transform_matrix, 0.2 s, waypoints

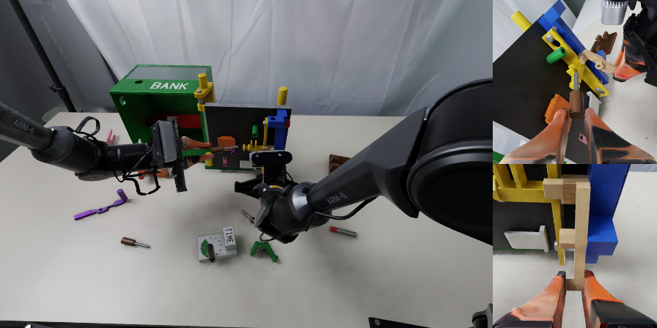R 366 -72 59, 85 -4 -52, -4 -100 0, 15. L 375 77 142, 40 -89 -24, -75 -16 -65, 13. Camera -14 -12 481, 72 0 -70, 0 -100 0
right matrix: 0.517 -0.044 0.855 0.366 -0.023 -0.999 -0.038 -0.072 0.856 0.000 -0.518 0.059; gripper: 0.015
left matrix: -0.532 -0.746 0.400 0.375 -0.435 -0.165 -0.885 0.077 0.726 -0.646 -0.237 0.142; gripper: 0.013

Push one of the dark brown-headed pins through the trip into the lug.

right matrix: 0.518 -0.045 0.854 0.366 -0.023 -0.999 -0.039 -0.072 0.855 0.000 -0.518 0.059; gripper: 0.000
left matrix: -0.706 -0.630 0.324 0.386 -0.388 -0.038 -0.921 0.053 0.593 -0.775 -0.218 0.119; gripper: 0.000
